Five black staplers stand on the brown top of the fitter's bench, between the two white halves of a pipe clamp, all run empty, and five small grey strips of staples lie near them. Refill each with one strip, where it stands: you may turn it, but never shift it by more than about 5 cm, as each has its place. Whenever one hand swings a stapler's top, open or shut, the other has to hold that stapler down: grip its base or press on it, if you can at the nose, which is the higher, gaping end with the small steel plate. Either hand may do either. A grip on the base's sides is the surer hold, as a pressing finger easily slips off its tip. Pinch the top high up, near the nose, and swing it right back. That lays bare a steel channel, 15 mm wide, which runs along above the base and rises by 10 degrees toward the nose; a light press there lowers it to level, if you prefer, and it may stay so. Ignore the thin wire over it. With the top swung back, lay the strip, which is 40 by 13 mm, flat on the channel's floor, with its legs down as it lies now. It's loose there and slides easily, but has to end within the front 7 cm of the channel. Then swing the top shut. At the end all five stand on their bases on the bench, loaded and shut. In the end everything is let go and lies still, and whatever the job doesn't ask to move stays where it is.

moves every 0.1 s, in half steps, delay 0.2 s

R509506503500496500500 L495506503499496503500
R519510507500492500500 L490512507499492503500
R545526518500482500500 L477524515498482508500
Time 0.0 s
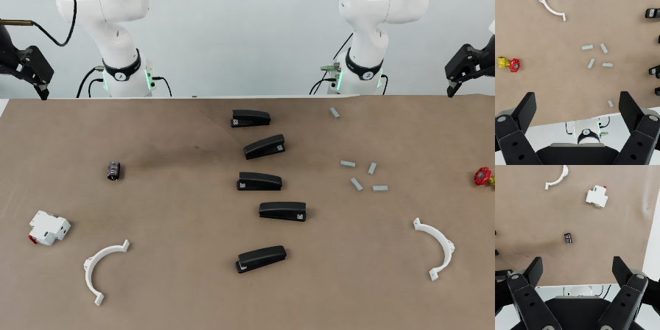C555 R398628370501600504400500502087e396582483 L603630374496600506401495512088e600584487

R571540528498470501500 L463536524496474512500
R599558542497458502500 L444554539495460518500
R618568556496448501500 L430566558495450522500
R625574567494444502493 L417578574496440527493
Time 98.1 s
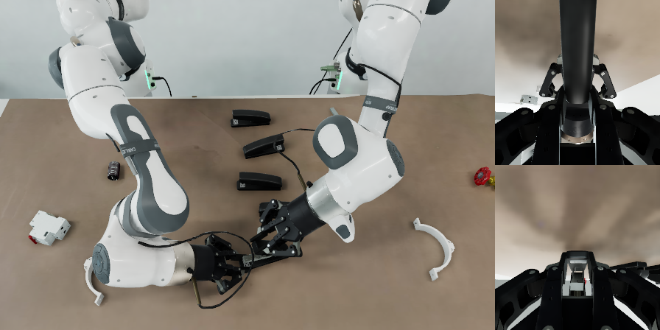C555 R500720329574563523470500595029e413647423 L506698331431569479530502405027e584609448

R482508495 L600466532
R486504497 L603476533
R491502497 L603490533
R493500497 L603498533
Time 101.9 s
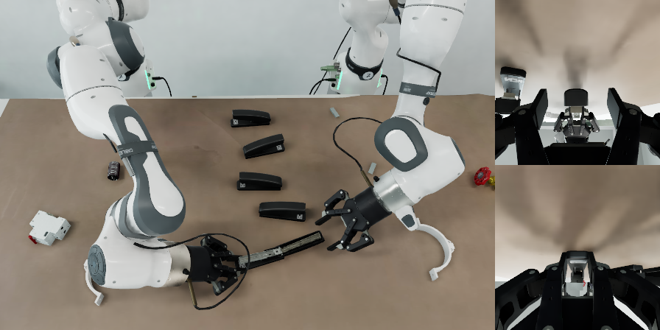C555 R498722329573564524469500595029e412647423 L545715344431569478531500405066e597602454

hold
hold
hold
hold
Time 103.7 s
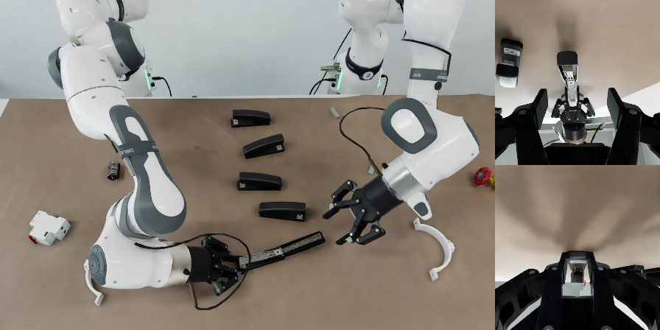C555 R498722329573564523469500595029e413647423 L550701343438575477529495404061e596596462

L623506644514520441490
L625506648514522438500
L622508647515522440492
L617512643517520441500
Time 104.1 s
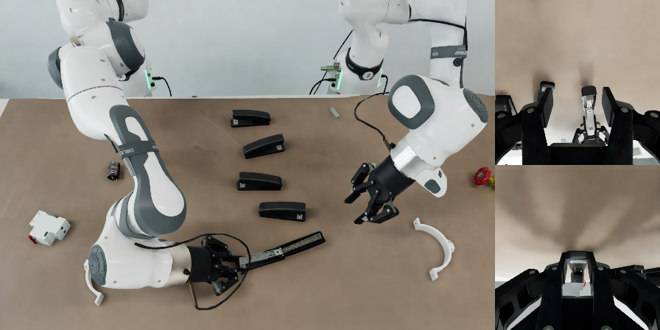C555 R498722329573564523469500595029e413647423 L564702355458589485519492402053e596590471

L606528629515518450495
L596544617514516455500
L577560600513512465500
L565570584512510471500
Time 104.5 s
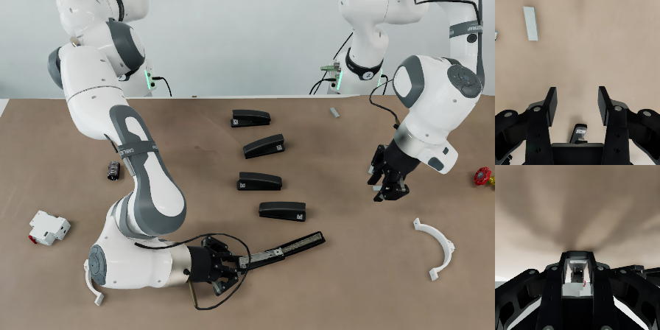C555 R498722329573564523470500595029e413647423 L581705372485599494507495400046e597586481

L549566564507508478500
L539562549505506482500
L529550534503504486500
L525542527502504489500
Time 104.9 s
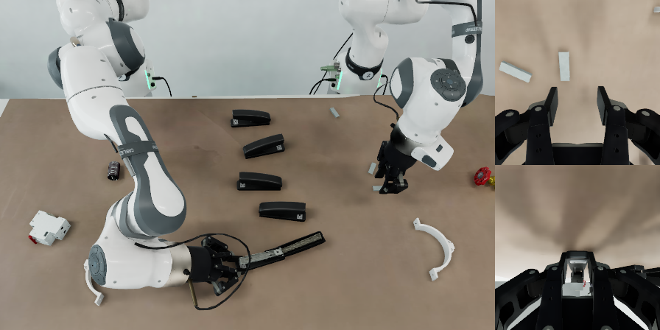C555 R498722329573564523470500595029e413647423 L587713380494600499503499400046e597586482

L520528520501502490500
L518518517502502492500
L515510516502502492500
L515508516502502492500
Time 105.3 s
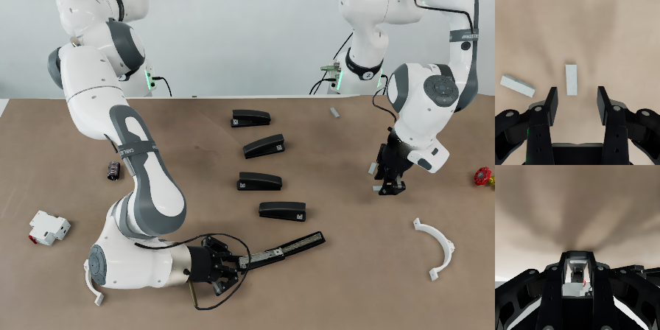C555 R498722329573564523470500595029e413647423 L589718382496600500502500400046e597586480

L514508515500502493500
L514508515500502493500
L512506514501502494500
L508504512
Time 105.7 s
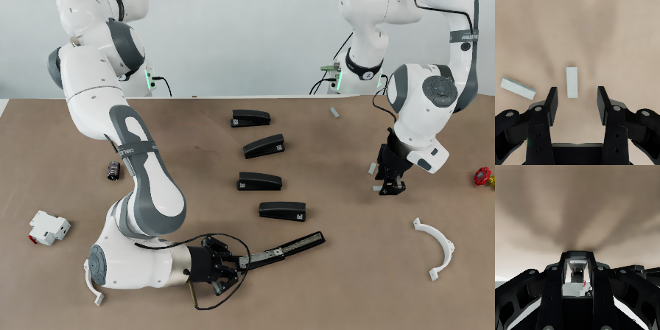C555 R498722329573564523470500595029e413647423 L590718383498600500501500400046e597586480

L505500508
L505498504
L503496501
L501494502
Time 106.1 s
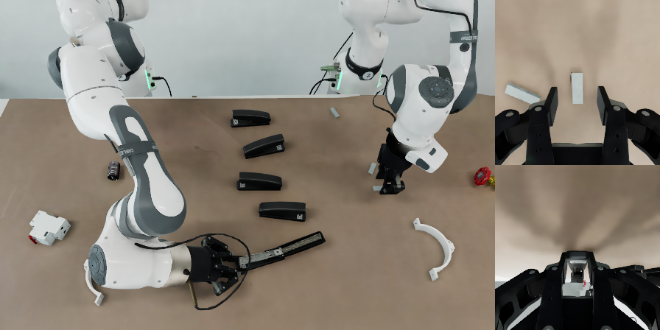C555 R498722329573564523470500595029e413647423 L591719384500600500501500400046e597586480

L501494502
L501494502
L501496502
L501496502
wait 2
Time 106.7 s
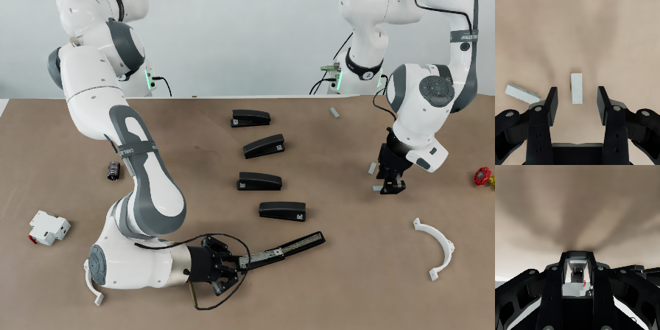C555 R498722329573564523470500595029e413647423 L591719384500600500501500400046e597586481

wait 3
L500506500
L500512500
L498516501
L499518498
L498520497
L497522492
